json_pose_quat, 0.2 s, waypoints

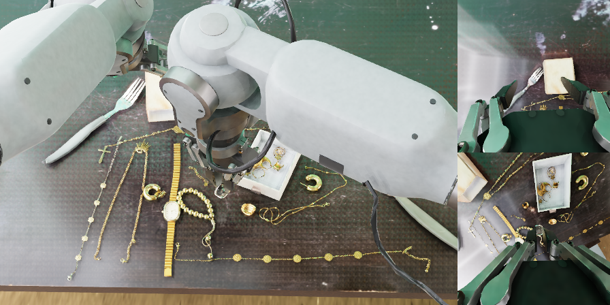R 581 25 49, 5 -2 -100, -62 -79 -1, 16. L 762 139 59, 37 -1 -93, -2 -100 0, 85. Camera 106 69 885, 53 -6 -85, -11 -99 0
{"right": {"position": [0.581, 0.025, 0.049], "rotation": [0.002, 0.945, -0.326, 0.025], "gripper": 0.016}, "left": {"position": [0.762, 0.139, 0.059], "rotation": [0.001, 0.982, -0.010, 0.188], "gripper": 0.085}}

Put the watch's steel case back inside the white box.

{"right": {"position": [0.592, -0.002, 0.049], "rotation": [0.015, 0.943, -0.326, 0.061], "gripper": 0.010}, "left": {"position": [0.761, 0.139, 0.059], "gripper": 0.086}}
